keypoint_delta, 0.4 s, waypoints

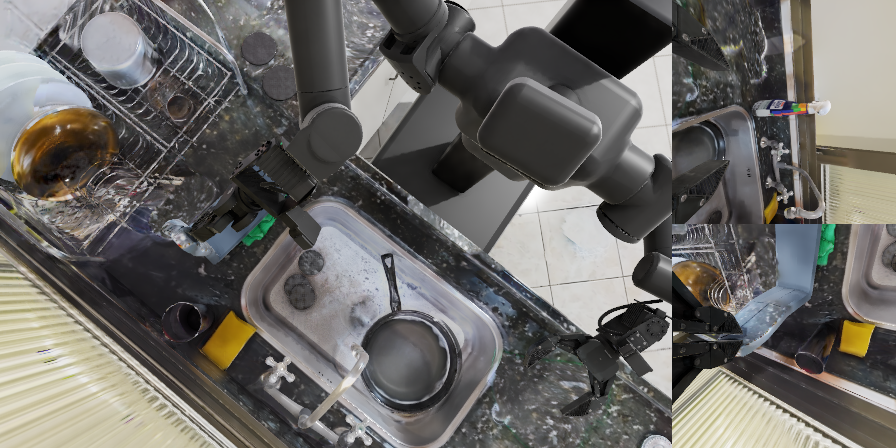R -244 855 94, -69 67 -27, -27 -59 -76, 9. L 393 980 -210, -77 25 -59, -61 0 80, 108. Camera 1141, 0 99 13, 100 0 0

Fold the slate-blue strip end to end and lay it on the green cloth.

R537518535497495494502506508
